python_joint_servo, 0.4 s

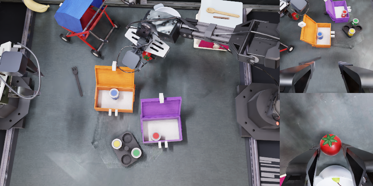R joints -24 27 -4 2 70 -84, 192 -45 58, -4 -3 -100, 50 86 -5, 39. L joints -4 -54 43 6 64 -3, 1 254 263, 2 -62 -79, -100 -2 -1, 42. Camera -196 -25 939, 26 0 -97, 4 -100 1
right.servo_j([-0.426, 0.478, -0.078, 0.030, 1.223, -1.463])
right.gripper.move(0.039)
left.servo_j([-0.070, -0.944, 0.745, 0.101, 1.112, -0.059])
left.gripper.move(0.042)

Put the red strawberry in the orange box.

right.servo_j([-0.420, 0.459, -0.094, 0.025, 1.226, -1.464])
right.gripper.move(0.028)
